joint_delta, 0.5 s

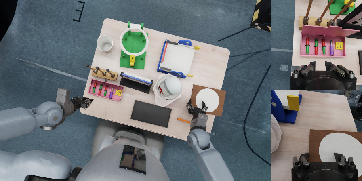R joints -81 40 1 105 51 -15 33, 358 -316 12, 65 -5 -76, 4 -99 11, 69. L joints 68 8 22 -132 -106 6 -22, 209 271 127, 26 -25 -93, 0 -97 26, 26. Camera 273 36 1138, 4 1 -100, 26 -97 0

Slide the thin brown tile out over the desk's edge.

R492496521490502499481501
